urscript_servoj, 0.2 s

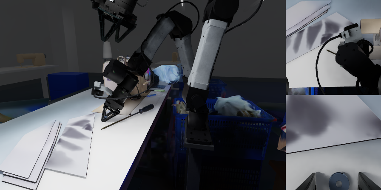R joints 48 115 65 -9 17 24, 347 145 14, 56 18 -81, 31 -95 0, 46. L joints 13 78 99 -84 6 12, 276 204 305, 46 0 -89, -1 -100 -1, 98. Camera 45 723 265, 24 -94 -25, -97 -25 0
servoj([0.8329, 1.9985, 1.1371, -0.1489, 0.2946, 0.4272]) # right
rq_move(135) # right
servoj([0.2207, 1.3559, 1.7257, -1.4728, 0.1012, 0.2071]) # left
rq_move(0) # left

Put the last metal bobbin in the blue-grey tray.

servoj([0.8317, 1.9971, 1.1360, -0.1564, 0.2905, 0.4280]) # right
rq_move(252) # right
